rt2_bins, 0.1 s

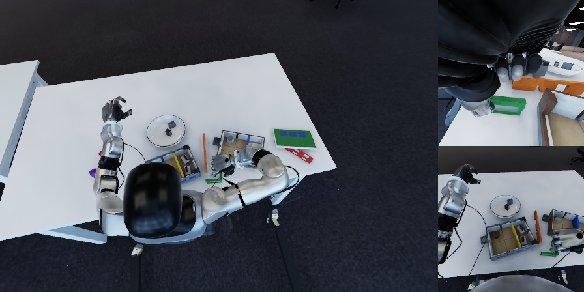R 176 -170 39, -2 1 -100, -8 -100 -1, 30, tips -12 -75 134, -13 -118 132, 0 -81 80, 14 -82 76, 29 -85 72. L 468 175 180, 64 -48 -60, 77 43 48, 34, tips -8 69 135, -10 116 133, 0 80 79, 14 84 74, 31 84 74. Camera -142 -125 831, 50 -6 -87, -14 -99 0

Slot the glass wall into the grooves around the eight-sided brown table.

0 128 128 126 128 128 128 177 128 128 128 128 128 128 128 128 128 128 128 128 128 128 128 128 128 128 128 128 128 147 128 128 128 128 128 128 128 128 128 128 128 128 128 128 128
